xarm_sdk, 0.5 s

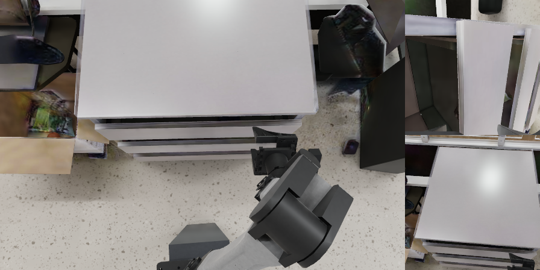R 317 -171 -94, 75 -6 -66, -66 2 -75, 73. Camera 147 -13 742, 23 -2 -97, -8 -100 0
arm.set_servo_cartesian([316.6, -170.7, -94.4, -131.1, -1.6, -93.4])
arm.set_gripper_position(841)

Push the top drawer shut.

arm.set_servo_cartesian([314.8, -162.1, -94.1, -130.7, 0.5, -92.8])
arm.set_gripper_position(850)
